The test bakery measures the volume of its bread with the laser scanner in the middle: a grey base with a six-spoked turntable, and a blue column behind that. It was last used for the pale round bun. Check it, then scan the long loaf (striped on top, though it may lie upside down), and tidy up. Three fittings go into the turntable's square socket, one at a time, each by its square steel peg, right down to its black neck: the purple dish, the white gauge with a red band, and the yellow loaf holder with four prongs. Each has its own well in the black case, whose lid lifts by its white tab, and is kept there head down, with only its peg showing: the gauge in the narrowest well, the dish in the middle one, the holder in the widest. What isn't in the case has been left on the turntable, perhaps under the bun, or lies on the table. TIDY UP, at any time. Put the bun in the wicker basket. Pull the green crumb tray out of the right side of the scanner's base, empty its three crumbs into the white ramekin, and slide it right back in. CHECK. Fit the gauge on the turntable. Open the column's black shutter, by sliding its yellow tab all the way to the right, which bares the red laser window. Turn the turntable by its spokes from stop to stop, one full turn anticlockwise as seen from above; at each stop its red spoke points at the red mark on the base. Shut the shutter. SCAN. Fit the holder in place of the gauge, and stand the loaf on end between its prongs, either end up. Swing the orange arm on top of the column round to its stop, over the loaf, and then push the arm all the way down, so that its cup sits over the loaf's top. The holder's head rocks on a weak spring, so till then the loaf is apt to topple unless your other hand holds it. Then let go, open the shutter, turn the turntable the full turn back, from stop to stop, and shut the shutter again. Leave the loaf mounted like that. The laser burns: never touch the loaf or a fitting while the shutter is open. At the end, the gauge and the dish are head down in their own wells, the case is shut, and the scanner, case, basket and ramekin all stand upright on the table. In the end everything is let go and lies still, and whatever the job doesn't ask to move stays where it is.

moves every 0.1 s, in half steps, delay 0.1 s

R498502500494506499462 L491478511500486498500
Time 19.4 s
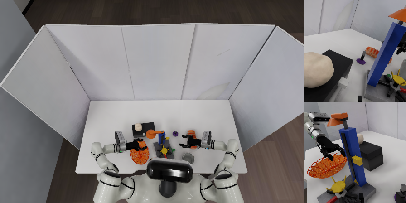C558 R541804356414543528539519590062e584750291 L477809352586544527541472413061e436750292

R498502498486514500463 L481456524498470496500
R491508493471528497475 L483456528486456502500
R487512491459542497492 L487462530473450507500
R481514488451550496500 L497472530465448514500
R481516488445556494500e475516420 L487486530462446518500e488504435
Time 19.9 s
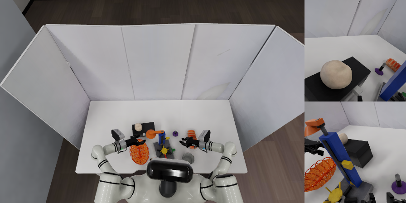C558 R540805356424554537561539569025e575754283 L473800360571553546569462438061e444755281

R485514492445558494500 L479492531460448523500
R495516493447560492500 L478492533459450525500
R493516495447558490500 L492486535458454523500
R491512493447556492500 L492484535458454523500
R491514493450556490500 L494480537458454523500e503462631
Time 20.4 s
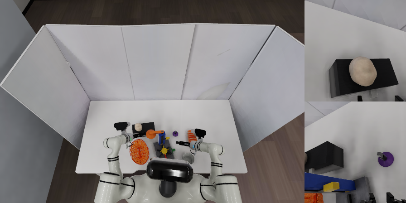C558 R536809354449578536583556497025e572756274 L470798367535583543592462499061e445753285

R487512493454556487500 L498480536458456521500e502440639
R487514491458558485500e501490562 L485478544463456526500
R485516490460558483500 L487474548465454528500
R488518487463560478500 L493476547479462529500
R480518484467562476500 L491478547494472531500e530426567
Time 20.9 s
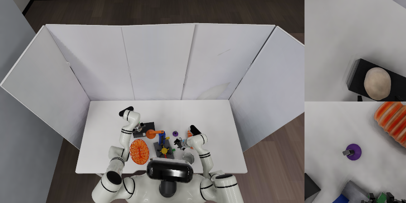C558 R533814350477595520564531430025e570753288 L467796375501599516586490551061e450738315

R480518484469560473500 L497488529500486518500e504456536
R482520484471558473500 L498488514
R483530492482534484500 L496496502
R490542499493510493500
R498540500498504496500 Le477488509
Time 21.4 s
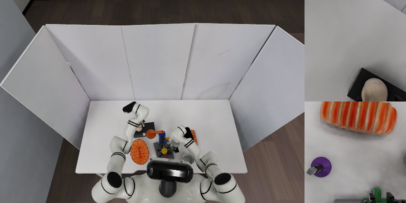C558 R530822346501600501526501404025e562745305 L466794379490598514581500559061e453730323

R496528500 Le473486511
R496514500e511494511 L494498505
R498504500e511494511 L496498504
R503498506
hold
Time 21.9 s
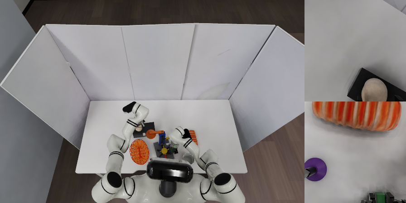C558 R529827346502600500526500403025e563744307 L466794380490598514581500559061e450728324

hold
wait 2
R500500500500500500476 L498510502500502500500
R500500500500500500476 L498522502498504500500
R500500500500500500487 L498538502498506498500
R500500500500500500488e518488518 L498548504500508498500e485504496
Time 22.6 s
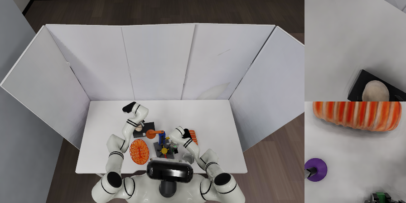C558 R529827346502600501526500403013e564744307 L466797381490598514582500557061e449728324

R512500503500500500488e533484520 L498542500e486500500
R527500507 L496528502
R544500513 L498512504
R548500513 L500504500
R544500511e541488507 L502500500500502500479
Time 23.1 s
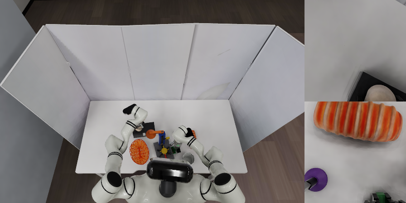C558 R535827348502600501526500403014e570742310 L465804381491598515583500555061e447729323

R537500508e537486510 L502500500500502500479
R523482507 L502500500500500500487
R510468503 L502502500500500500490
R502452498502474500490 L502486498500500500490e491488507
R502442496504448500490 L504472496500500500490e489484509
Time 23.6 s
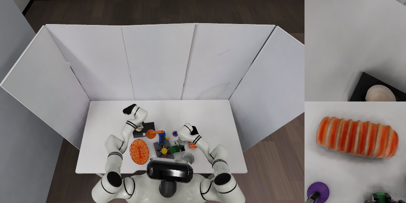C558 R541822349502600501529500404014e577739311 L465804381491599514583500555051e447730323

R501442494506428499490 L500474466500492500490
R505444493510414497490 L500486430498482500490
R505450491510410497490 L500510395494476501490
R507458489510410497490 L503520385494472501490
R506468485510412497490 L504532379494472499490
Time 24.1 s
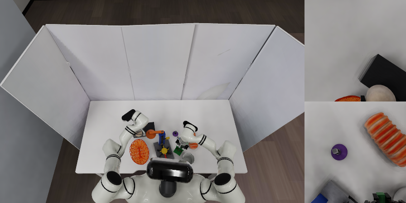C558 R541808347499600508587505451013e586733314 L466800366488599512574500567051e443735317

R506478481510412497490 L507538382498470498490e488552435
R507490477512412497490e542492481 L510546392500470500490e488544435
R507498473512412499490e543496475 L511548406502474502490
R511508477510416497490 L508530449502486500490
R514510484511420495490 L506510483
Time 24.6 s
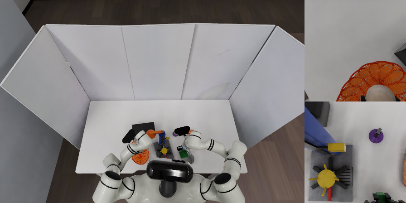C558 R541805341491599515594503535013e597729312 L467810340485598509555500584051e442747302

R511506493508456497490 Le485490514
R506500499502492500490 Le488490516
L496496504
hold
hold
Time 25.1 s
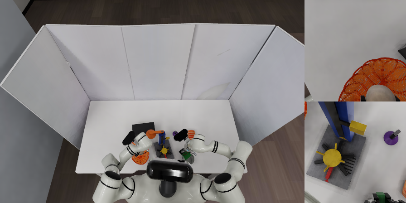C558 R543806339489598516581499559013e602726309 L467811339486599509554500584051e440747302

hold
R500498498507498505490 L500510500
R498496496513494511490 L500520502
R501492494525490521490 L498534502
R501486494536486532490 L498542502e481492508
R513488486540488534490 L500536498e478486515
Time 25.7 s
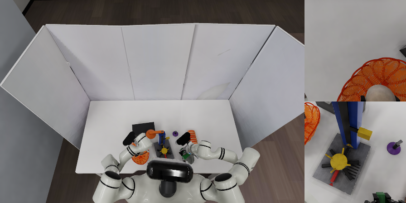C558 R540803339475592529576500565013e610726298 L468816340486599510554500584051e439747301

R516490484538492536490 L494524503
R518490480536494536490 L498512504
R522492481534496536490e518462377 Le490488517
R520492480532496537490 L500500500500500500514e488484521
R520490484532498537490 L498498502500500502512
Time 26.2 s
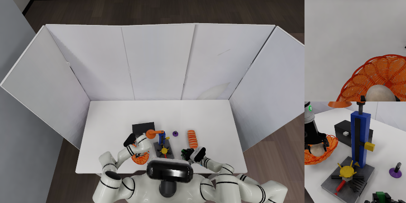C558 R542800336446566552568499573013e623721263 L468820339486599509554500584051e436745303

R513488488525498527490 L500486502500500500508
R505490491518498518490 L504474498
R496492496509498511490 L506458503501498494500
R498500496 L507446505505496487500e475484513
R494498503493500495490 L504450520509494471484e442488485
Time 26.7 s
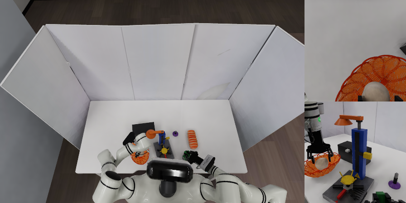C558 R545798334433542561568500574013e622720259 L469813340489599510553497585061e433743304

R494504505486502485490 L503460530513492456484
R491504513472506471490 L498472534519484452490
R491510513459510458490 L500478536520482447500
R487508512451516459490 L499486540527480455500
R485510514447520462490 L501494542532474460500
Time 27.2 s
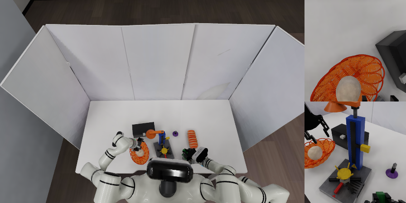C558 R544799337449568552572501569014e621722262 L472803350528592527537463585046e418744288

R478506523445536476490e423596652 L507500547539470467500e539536365
R475502529446552488490e401584652 L508506551543464475500e571536367
R464508522450564502490e397564617 L514510549544462479500
R469512524457570509490 L510512549545462485500
R476518519463574510490 L506508536531472490500
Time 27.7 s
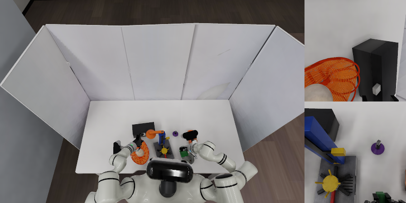C558 R541802344476593530596517523014e603740290 L474804363534565568503427569046e428750258

R482522516465578508490 L506502521519480492500
R487528514468580504490 L502498514512490497500
R491530513472580501490 L504502502
R495536507475582497490
R500542504479584492490
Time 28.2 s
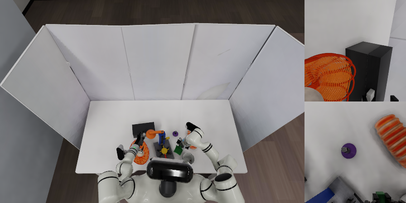C558 R540809348489598514581517444013e584745301 L474805367528554579492419558046e440751250

R500544502481582492490
R502544504481582492490
R498546502485556494490e471488526
R492548501492530497490e490488519
R496538502498512498490
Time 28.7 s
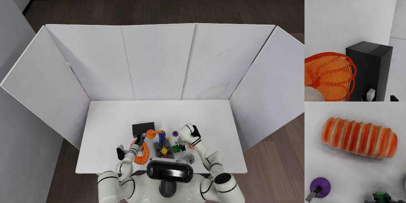C558 R541822349501600501528501404013e571745305 L475805367528554579492419558046e440751250

R498530502
R496516500
R500506498e509494507
Re511494507
R502498504
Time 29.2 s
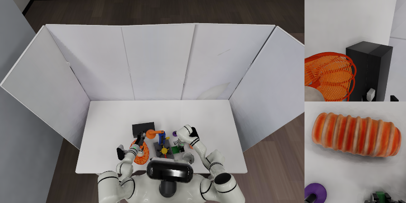C558 R541827349502600500525500403013e571744306 L475805367528554579492419558046e440751250

hold
hold
hold
R494500499 L503506512
R490500497 L506514521
R486500498 L509514527
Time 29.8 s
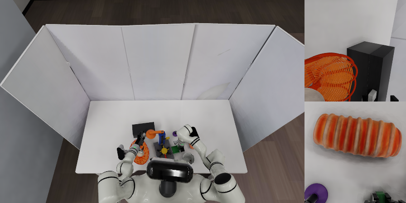C558 R540827349502600501525500403014e571744307 L475806368528555579492419559046e441752251

R488500497e508488515 L511512527
R492500497e514486517 L506492521498502498500
R492500499 L502474516496502498500
L498454520490502497500
L497446523483504494500
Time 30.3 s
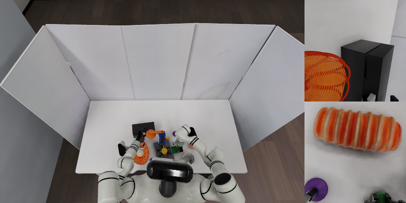C558 R538826348502600501525500403014e572742309 L476805373529557577492422562046e440753258

Re514488513 L502438536485506494500e443498581
Re516486514 L501448540483508494500e431490599
R502498504 L496452551486508498500
L494456555485506496500
L498468557485506494500e456462608
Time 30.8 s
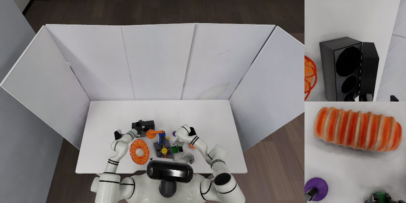C558 R538826348502600500525500403014e574740311 L474793383535567566489433574046e430751279

L495472563485506494500e464454605
Re511488511 L491480565485506496500
Re514486513 L494486567485506496500
R502498502 L498494553487504495500
L498496538492502497500
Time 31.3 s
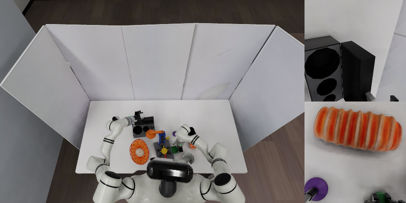C558 R538827348502600500525500403014e575739313 L473790398541574554489445583045e424741303

L495484513
L489470495
Re509490509 L507470475485500496476
Re509488511 L526472463469498494476
L550466460460500488485
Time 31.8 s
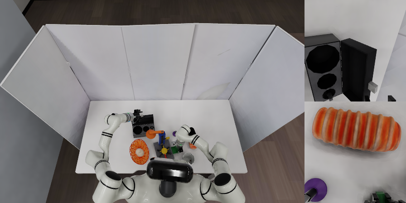C558 R538827348502600500525500403014e576738313 L473787397544578545487456589030e423736309

L559470457454498485500e540456564
L539480475473500491500e530476537
L521490494496504496500
L504498498
hold
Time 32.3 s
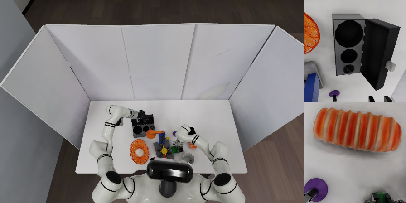C558 R538826348502600501525500403014e576737314 L482783390549583527485478596022e428729319

hold
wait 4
R488500497
R477500495
R463500492
R458500489
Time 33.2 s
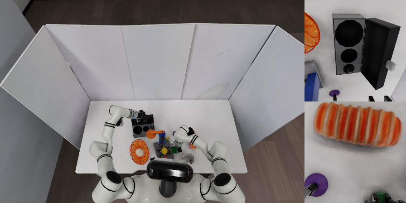C558 R535826348502600500525500403014e575737314 L482782390550583527485478596022e428729319

R465500492
R475500495
R488502497e495490511
Re503490510
R498500500500502502514
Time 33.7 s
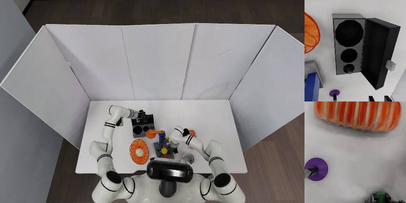C558 R529826346502600501526500403013e570736316 L482782390550583527485478596022e428729319

R498500500500502502512
R502484500500500502509
R508470501
R518468516509478509500e557486502
R524472529518456520500e591490485
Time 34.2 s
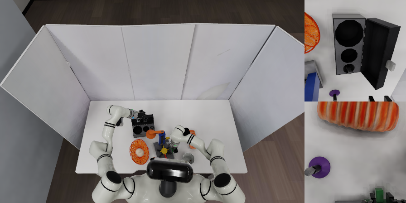C558 R529822347499600503530503405024e574735316 L482782390550583527485478596022e428729319

R535484538525444525500
R537494544531438527500
R539502544535438524500
R540504546539440522500
R538508546544442517500
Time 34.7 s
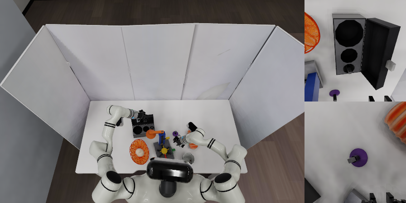C558 R533818358469593521574537444024e598733307 L482782390550583527485478596022e428729319

R537510544546448515500e540508443
R527510525527472509500e518512462
R521510526533474504500
R513508529547458503500
R516510518529478503500
